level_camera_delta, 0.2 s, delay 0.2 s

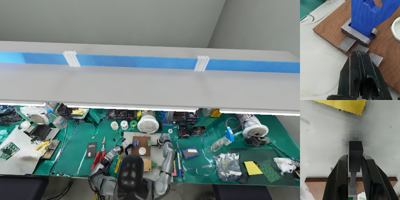R 98 1065 379, -19 98 -2, -1 -2 -100, 14. L -136 1065 377, 68 56 47, 57 0 -82, 0. Camera 1090, 2 76 64, 100 -2 0

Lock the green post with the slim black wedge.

R496495514503502499486 L500503498497500501500
